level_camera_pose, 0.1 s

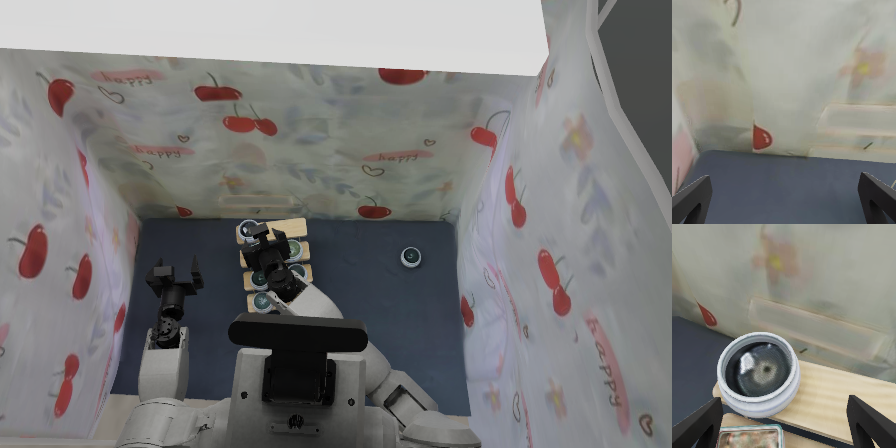R -194 1235 521, -37 46 81, 91 2 41, 75. L -410 1238 454, -7 20 98, 100 -1 8, 89. Camera 1486, 1 91 41, 100 -1 0
R451809380463546581591502541075 L397810364493520598600499508089

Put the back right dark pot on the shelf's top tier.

R457807378463546580591501542082 L397810364493521598600499507090
